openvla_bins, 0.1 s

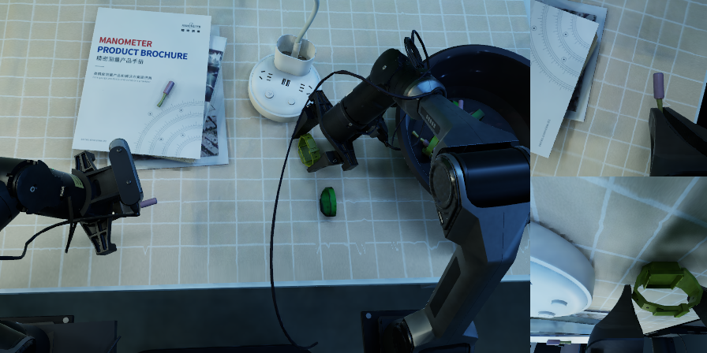R 76 -47 889, -53 45 72, 38 88 -27, 61. L -210 47 752, 31 18 94, 31 91 -27, 5. Camera 851, 9 -31 -95

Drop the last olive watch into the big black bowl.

123 129 122 128 128 128 134 128 128 128 128 128 128 0
